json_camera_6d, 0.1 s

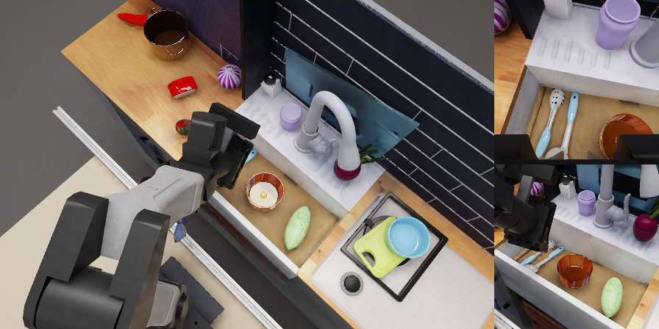R -36 11 804, 36 -20 91, 84 49 -22, 27. Camera 762, 0 -33 -94
{"arm": {"position": [-0.036, 0.011, 0.804], "rotation": [0.401, -0.848, -0.346, 0.843, 0.490, -0.223], "gripper": 0.027}}

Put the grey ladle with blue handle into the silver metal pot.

{"arm": {"position": [-0.045, 0.006, 0.836], "rotation": [0.548, -0.753, -0.364, 0.746, 0.637, -0.196], "gripper": 0.028}}
